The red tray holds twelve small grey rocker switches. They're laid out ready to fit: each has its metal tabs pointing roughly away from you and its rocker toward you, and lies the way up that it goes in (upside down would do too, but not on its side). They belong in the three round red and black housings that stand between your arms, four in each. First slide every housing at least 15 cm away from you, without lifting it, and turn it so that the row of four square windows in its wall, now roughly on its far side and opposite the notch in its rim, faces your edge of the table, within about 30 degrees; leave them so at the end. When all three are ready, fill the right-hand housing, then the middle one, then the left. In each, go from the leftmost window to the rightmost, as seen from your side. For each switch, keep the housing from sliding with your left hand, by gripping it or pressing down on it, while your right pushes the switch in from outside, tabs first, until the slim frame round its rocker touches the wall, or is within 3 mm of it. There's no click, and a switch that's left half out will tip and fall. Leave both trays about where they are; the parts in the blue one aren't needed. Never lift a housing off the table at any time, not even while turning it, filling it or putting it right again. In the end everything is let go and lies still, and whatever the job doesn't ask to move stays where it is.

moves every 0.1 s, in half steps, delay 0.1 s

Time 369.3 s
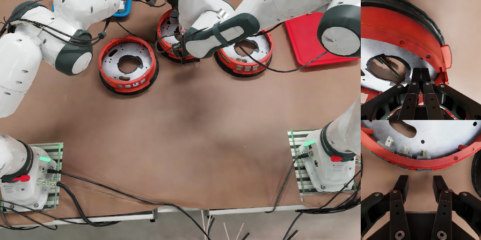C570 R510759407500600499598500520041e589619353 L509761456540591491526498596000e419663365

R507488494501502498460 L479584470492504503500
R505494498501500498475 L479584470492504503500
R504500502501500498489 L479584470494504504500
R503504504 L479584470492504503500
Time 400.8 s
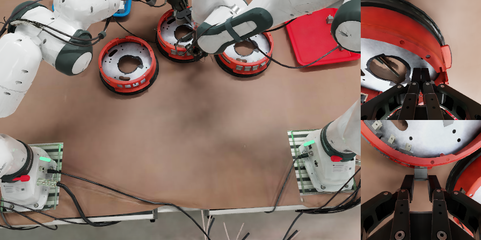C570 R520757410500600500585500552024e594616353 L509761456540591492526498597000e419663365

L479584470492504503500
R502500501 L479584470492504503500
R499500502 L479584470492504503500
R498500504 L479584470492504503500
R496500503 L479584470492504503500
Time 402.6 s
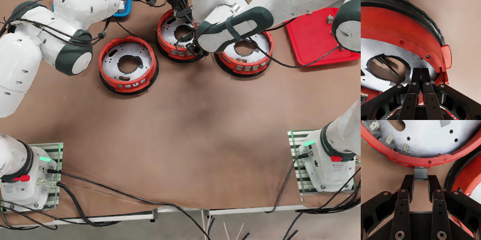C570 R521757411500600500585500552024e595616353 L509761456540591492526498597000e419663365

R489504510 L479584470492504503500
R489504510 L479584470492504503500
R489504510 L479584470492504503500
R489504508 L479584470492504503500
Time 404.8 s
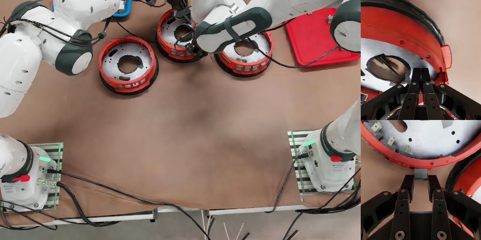C570 R520757411500600500585500552024e594616353 L509761456540591492526498597000e419663365

R507500494 L479584470492504503500
R504498495 L479584470494504504500
R504498495 L479584470494504504500
R504496497 L479584470492504503500
R504496497 L479584470492504503500
R504496497 L479584470494504504500
R504496497 L479584470492504503500
R504496497 L479584470492504503500
R504496497 L479584470492504503500
R504496497 L479584470492504503500
R501496498 L479584470492504503500
R501496498 L479584470492504503500
L479584470494504504500
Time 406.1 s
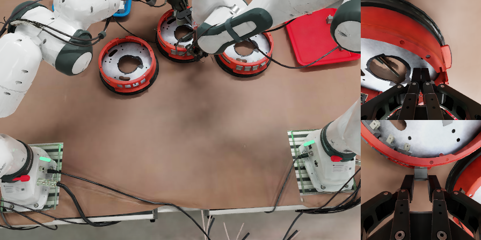C570 R520757411500600500585500552024e594616353 L509761456540591492526498597000e419663365

L479584470492504503500
L479584470492504503500
R500500500 L479584470494504504500
L479584470492504503500
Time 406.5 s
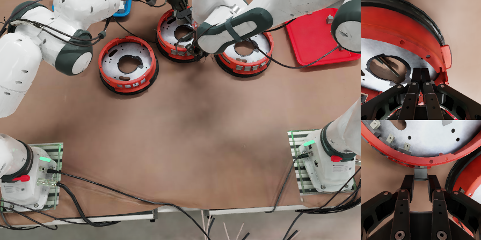C570 R521757411500600500585500552024e594616353 L509761456540591492526498597000e419663365

R498500504 L479584470492504503500
R497500505 L479584470492504503500
R497500505 L479584470494504504500
R495500506 L479584470492504503500
R495500506 L479584470494504504500
R494500508 L479584470492504503500
R493500510 L479584470494504504500
R493500510 L479584470492504503500
R492500512 L479584470492504503500
R492500512 L479584470494504504500
R490500511 L479584470494504504500
R490500513 L479584470492504503500
R490500513 L479584470494504504500
R490502511 L479584470494504504500
R491504509 L479584470494504504500
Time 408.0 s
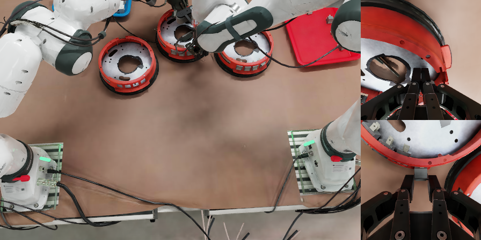C570 R520757411500600500586500552024e594616353 L509761456540591492526498597000e419663365

R491504509 L479584470494504504500
R491506509 L479584470494504504500
R491506509 L479584470492504503500
R491506509 L479584470494504504500
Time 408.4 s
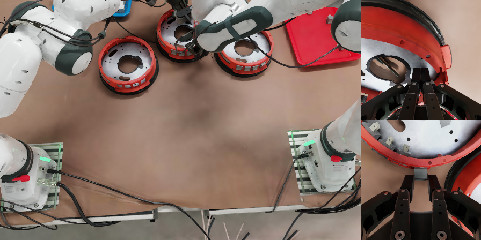C570 R520757411501600499586500552024e594616353 L509761456540591492526498597000e419663365

R492504507 L479584470494504504500
R492504507 L479584470492504503500
R494504508 L479584470492504503500
R494504508 L479584470494504504500
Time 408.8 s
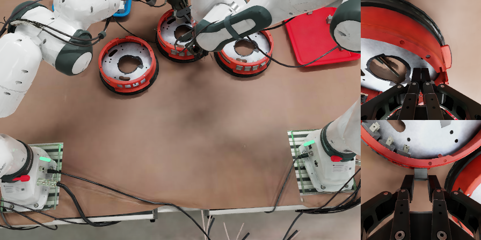C570 R520757411501600499586500552024e594616354 L509761456540591492526498597000e419663365

R495502506 L479584470494504504500
R496502503 L479584470494504504500
R501500498 L479584470492504503500
R508500488 L479584470492504503500
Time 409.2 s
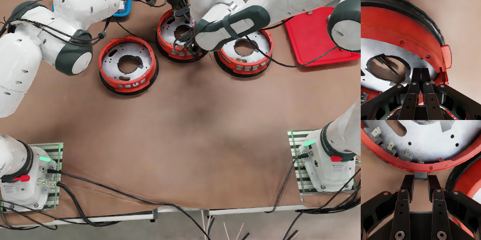C570 R519757413500600500586500552024e593617354 L509761456540591492526498597000e419663365

R511500481 L479584470492504503500
R512500479 L479584470492504503500
R512500479 L479584470492504503500
R512500479 L479584470492504503500
R512500479 L479584470492504503500
R512500479 L479584470492504503500
R512500479 L479584470492504503500
R511498481 L479584470494504504500
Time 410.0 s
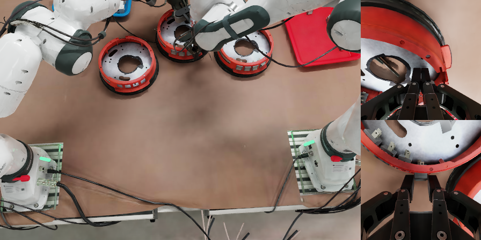C570 R519758412500600500586500552024e593617354 L509761456540591492526498597000e419663365

R509494485 L479584470492504503500
R509494486 L479584470492504503500
R509494491 L479584470494504504500
R505494498 L479584470492504503500
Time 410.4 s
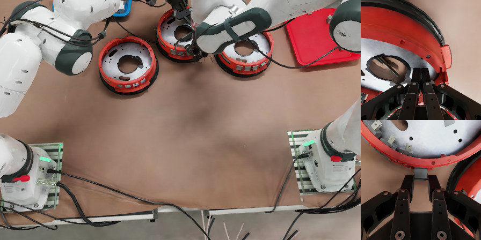C570 R520758410500600499585500553024e594616353 L509761456540591492526498597000e419663365

R504494506 L479584470492504503500
R501496507 L479584470494504504500
R500498509 L479584470494504504500
R501500507 L479584470492504503500
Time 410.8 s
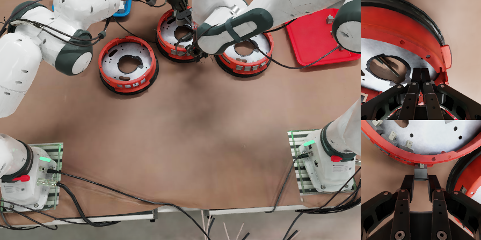C570 R520757410500600499585500553024e595616353 L509761456540591492526498597000e419663365

R502502505 L479584470494504504500
R500502504 L479584470494504504500
L479584470492504503500
L479584470492504503500
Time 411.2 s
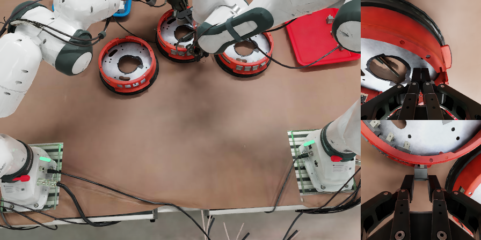C570 R520757410500600500585500552024e595616353 L509761456540591492526498597000e419663365

L479584470492504503500
L479584470492504503500
L479584470492504503500
L479584470492504503500
L479584470492504503500
L479584470492504503500
L479584470492504503500
R494502499 L479584470494504504500
R492502498 L479584470492504503500
R488502497 L479584470492504503500
R486502496 L479584470492504503500
R488502497 L479584470492504503500
R487504499 L479584470492504503500
R487504499 L479584470494504504500
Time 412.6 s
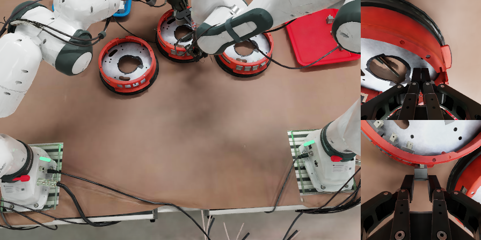C570 R519757410500600500585500552024e594616353 L509761456540591492526498597000e419663365

R487504500 L479584470492504503500
R485506499 L479584470492504503500
R484506501 L479584470492504503500
R484508501 L479584470492504503500
R484510501 L479584470492504503500
R485512499 L479584470494504504500
R485514499 L479584470492504503500
R485516499 L479584470494504504500
R485518499 L479584470494504504500
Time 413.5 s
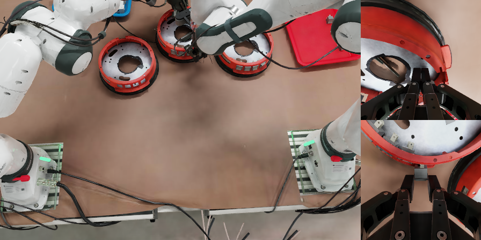C570 R519757409500600500586500551024e594616353 L509761456540591492526498597000e419663365

R485516499 L479584470494504504500
R485514499 L479584470494504504500
R485512499 L479584470492504503500
R487510500 L479584470492504503500
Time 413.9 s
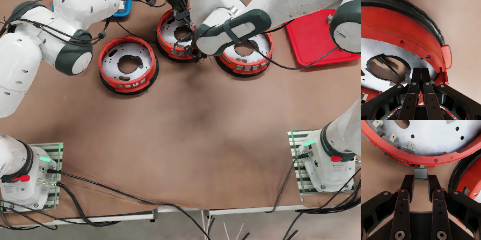C570 R519758409500600499586500551024e593616353 L509761456540591492526498597000e419663365

R487508500 L479584470494504504500
R487506500 L479584470494504504500
R487506500 L479584470494504504500
R487506500 L479584470494504504500
R488504501 L479584470494504504500
R493502501 L479584470494504504500
R495500502 L479584470494504504500
R496498503 L479584470494504504500
R498496504 L479584470494504504500
R503494504 L479584470494504504500
R505494504 L479584470494504504500
R506494505 L479584470494504504500
R508494506 L479584470494504504500
R512494508 L479584470494504504500
R512494508 L479584470494504504500
R512494508 L479584470494504504500
R512494508 L479584470494504504500
R512494508 L479584470494504504500
R511494505 L479584470494504504500
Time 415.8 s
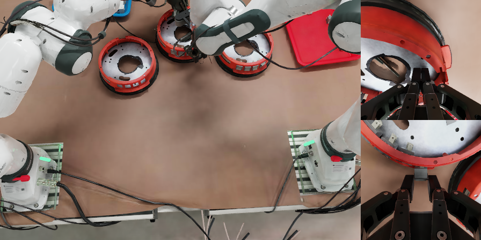C570 R519758410500600500586500551024e593617353 L509761456540591492526498597000e419663365

R509494504 L479584470494504504500
R508494502 L479584470494504504500
R505494498 L479584470494504504500
R504494497 L479584470494504504500
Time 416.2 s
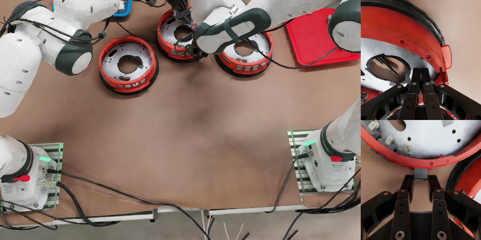C570 R520758411500600500585500552024e594616354 L509761456540591492526498597000e419663365

R503494495 L479584470494504504500
R503496493 L479584470492504503500
R505500494 L479584470494504504500
R505500494 L479584470494504504500
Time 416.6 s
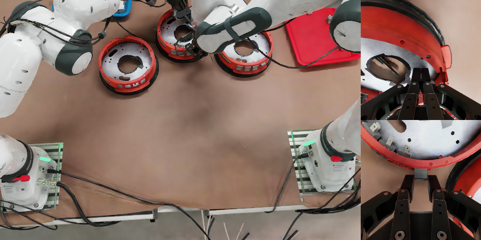C570 R520758411500600500585500552024e594616353 L509761456540591492526498597000e419663365

R503502495 L479584470494504504500
R502500496 L479584470494504504500
L479584470494504504500
L479584470494504504500
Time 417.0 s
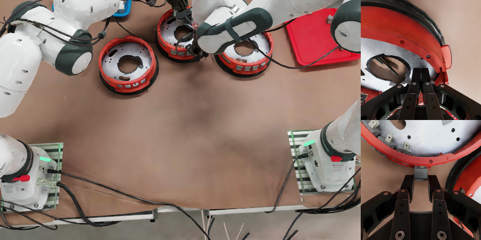C570 R520758410500600500585500552024e594616353 L509761456540591492526498597000e419663365

L479584470494504504500
R499500502 L479584470494504504500
L479584470494504504500
R498500504 L479584470494504504500
R498500504 L479584470494504504500
R497500505 L479584470494504504500
R497500507 L479584470494504504500
R497500507 L479584470494504504500
R495500506 L479584470492504503500
R494500508 L479584470494504504500
R492500507 L479584470494504504500
R491500509 L479584470494504504500
R493502510 L479584470494504504500
R494504508 L479584470494504504500
R494504508 L479584470494504504500
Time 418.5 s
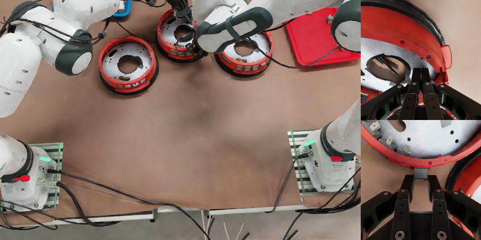C570 R520757411500600500585500552024e594616353 L509761456540591492526498597000e419663365

R494504508 L479584470494504504500
R494504508 L479584470494504504500
R494504508 L479584470494504504500
R494506508 L479584470494504504500
R494506508 L479584470494504504500
R494506508 L479584470494504504500
R494506508 L479584470494504504500
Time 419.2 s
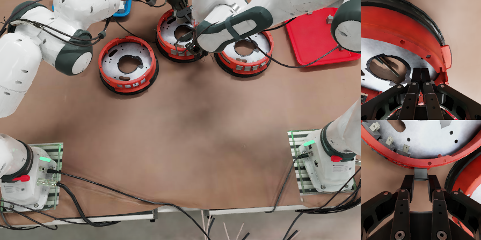C570 R520757411500600500585500552024e594616353 L509761456540591492526498597000e419663365

R492508507 L479584470494504504500
R492508507 L479584470494504504500
R492506507 L479584470494504504500
R494504508 L479584470492504503500
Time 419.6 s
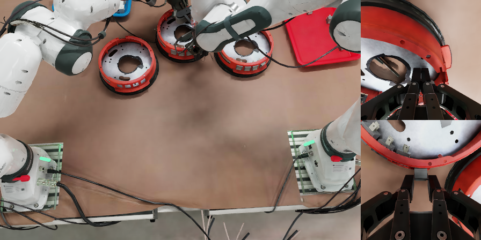C570 R520757412501600499585500552024e594617354 L509761456540591492526498597000e419663365

R496502503 L479584470492504503500
R502502496 L479584470492504503500
R503502493 L479584470492504503500
R503500493 L479584470492504503500
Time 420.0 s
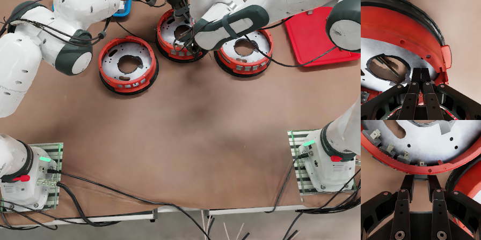C570 R519758413500600500585500552024e593617355 L509761456540591492526498597000e419663365

R504500491 L479584470492504503500
R504500491 L479584470492504503500
R504500491 L479584470492504503500
R505498494 L479584470492504503500
R504498497 L479584470492504503500
R503498499 L479584470492504503500
R504496502 L479584470492504503500
R502496505 L479584470492504503500
R501496507 L479584470492504503500
R500496509 L479584470492504503500
R499496511 L479584470492504503500
R499496513 L479584470492504503500
R497496516 L479584470492504503500
R496496518 L479584470492504503500
R496496518 L479584470492504503500
R496496518 L479584470492504503500
R495498515 L479584470492504503500
R495498515 L479584470492504503500
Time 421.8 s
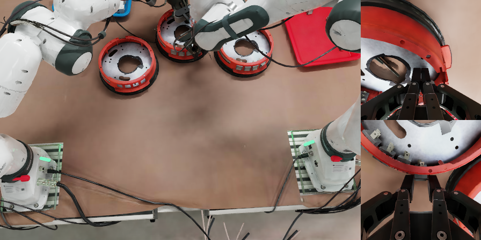C570 R519758414500600500585500552024e593617355 L509761456540591492526498597000e419663365

R496498514 L479584470492504503500
R498500510 L479584470492504503500
R499502506 L479584470492504503500
R500502504 L479584470492504503500
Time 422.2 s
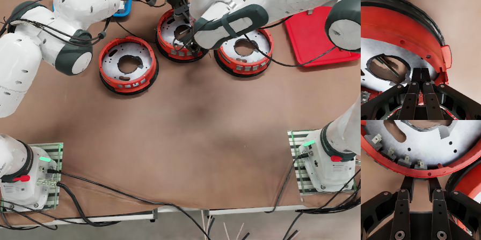C570 R518757415500600500585500552024e593618355 L509761456540591492526498597000e419663365

R500502504 L479584470492504503500
L479584470492504503500
R500500500 L479584470492504503500
L479584470492504503500
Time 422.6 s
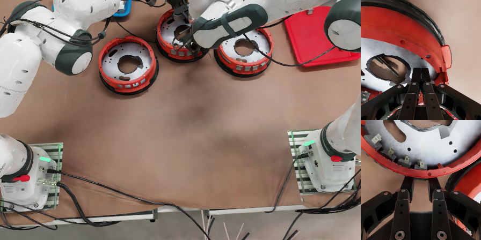C570 R518758415500600500585500552024e592618355 L509761456540591492526498597000e419663365

L479584470492504503500
L479584470492504503500
R500502500 L479584470492504503500
R500506500 L479584470492504503500
R500506500 L479584470492504503500
R500504500 L479584470492504503500
R500504500500500500514 L479584470492504503500
R501502498500500500507 L479584470492504503500
R501502498500500500518 L479584470492504503500
R501502498500498500512 L479584470492504503500
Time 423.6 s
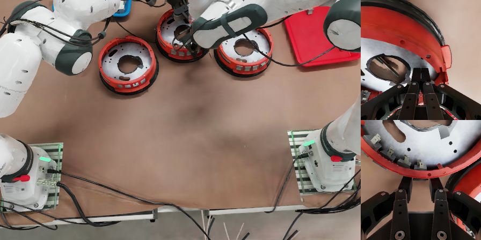C570 R518758415501600500585500552034e592618355 L509761456540591492526498597000e419663365

R500500496500498500508 L479584470492504503500
R498500495 L479584470492504503500
R498500495 L479584470492504503500
R498500495 L479584470492504503500
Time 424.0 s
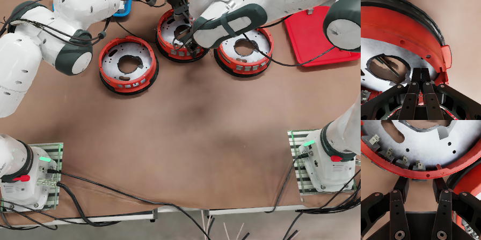C570 R518758415501600499585500553042e592618355 L509761456540591492526498597000e419663365

R498500495 L479584470492504503500
R498500495 L479584470492504503500
R498500495 L479584470492504503500
R498500495 L479584470492504503500
L479584470492504503500
R505500489502502501500 L479584470492504503500
R510500483 L479584470492504503500
R515500472502510501500 L479584470492504503500
